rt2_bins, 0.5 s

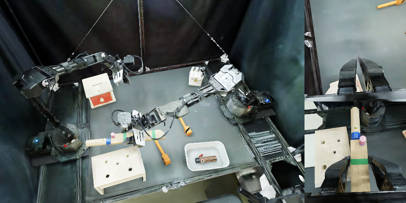R -127 196 184, 8 73 -68, 100 -9 2, 42. L 214 122 158, -5 -53 -85, -99 11 -1, 0. Camera -510 150 905, 60 -13 -79, -22 -97 -1

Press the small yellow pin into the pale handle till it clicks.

0 103 147 121 130 127 151 148 128 128 128 128 128 128 255
